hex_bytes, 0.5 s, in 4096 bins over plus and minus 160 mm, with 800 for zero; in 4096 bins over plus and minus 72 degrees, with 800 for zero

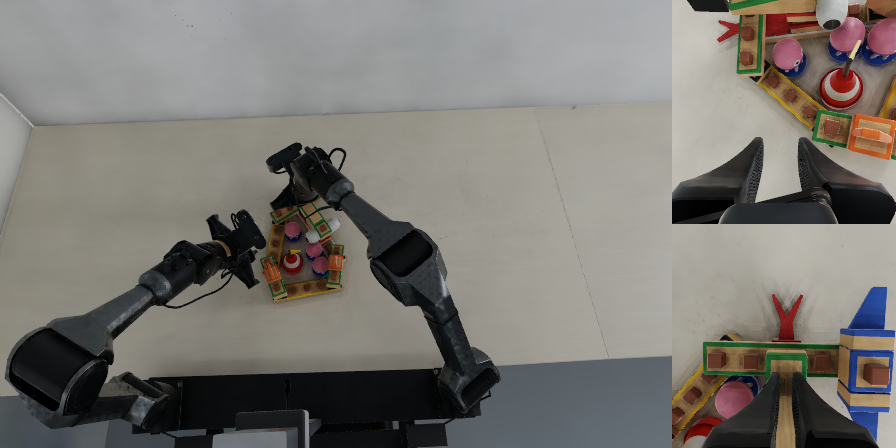R -73 918 467, -14 97 21, 83 1 56, 10. L -185 895 332, 24 86 44, 54 26 -80, 26. Camera 1013, 1 92 40, 100 -1 0

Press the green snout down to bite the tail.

7AE80990B7EF7D1809E6E800800800800800800BAB
